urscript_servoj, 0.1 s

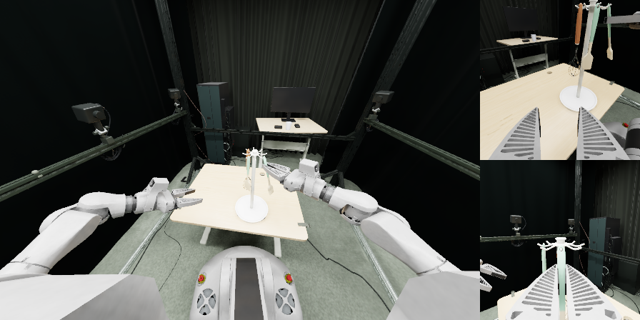R joints -94 -42 5 -126 39 -9 24, 380 -95 376, 72 70 -5, 70 -72 1, 12. L joints 95 43 -21 -113 -24 23 -55, 335 240 233, 57 -68 -47, -77 -64 0, 71. Base. Camera -120 24 732, 84 0 -54, 0 -100 -1
servoj([-1.6379, -0.7305, 0.0878, -2.1990, 0.6790, -0.1600, 0.4255]) # right
rq_move(230) # right
servoj([1.6628, 0.7471, -0.3721, -1.9693, -0.4259, 0.4056, -0.9553]) # left
rq_move(104) # left
set_base([0.000, 0.000, 0.0000])

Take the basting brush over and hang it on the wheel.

servoj([-1.6312, -0.7289, 0.0792, -2.1949, 0.6750, -0.1600, 0.4247]) # right
rq_move(255) # right
rq_move(103) # left
